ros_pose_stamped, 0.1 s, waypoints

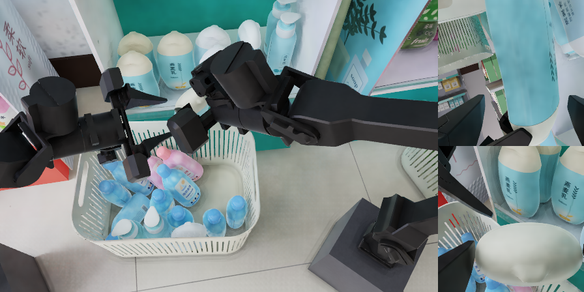R 245 -63 372, 59 56 -58, 64 -76 -8, 69. L 230 -8 350, 31 -90 -30, 92 21 34, 56. Camera -112 -63 887, 46 -5 -89, -11 -99 0
right_pose: {position: {x: 0.2450, y: -0.0625, z: 0.3724}, orientation: {x: -0.841, y: -0.286, z: -0.417, w: 0.191}}
right_gripper: {position: 0.0685}
left_pose: {position: {x: 0.2304, y: -0.0078, z: 0.3497}, orientation: {x: 0.576, y: 0.562, z: -0.253, w: 0.537}}
left_gripper: {position: 0.0561}

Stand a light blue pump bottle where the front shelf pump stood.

right_pose: {position: {x: 0.2618, y: -0.0441, z: 0.3780}, orientation: {x: -0.897, y: -0.213, z: -0.359, w: 0.143}}
right_gripper: {position: 0.0577}
left_pose: {position: {x: 0.1901, y: 0.0272, z: 0.3192}, orientation: {x: 0.732, y: 0.467, z: -0.115, w: 0.482}}
left_gripper: {position: 0.0563}
